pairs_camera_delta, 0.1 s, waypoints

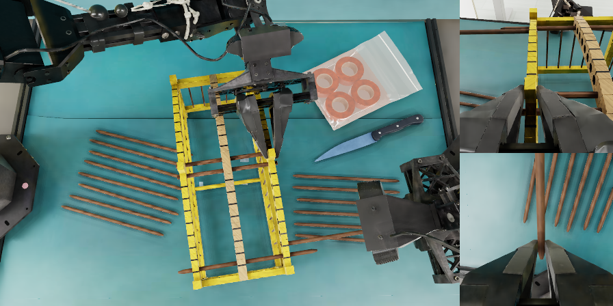R 260 103 527, 0 30 95, -15 -94 30, 5. L 59 -4 528, 15 99 1, -99 15 -3, 9. Camera 694, -1 -29 -96

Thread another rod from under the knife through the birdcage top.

R: position x=-22 y=+3 z=-1 rotation rx=-0.1 ry=+0.4 rz=+0.1 grip=-5 | L: position x=+0 y=+3 z=+11 rotation rx=+1.5 ry=-0.4 rz=+0.3 grip=-9
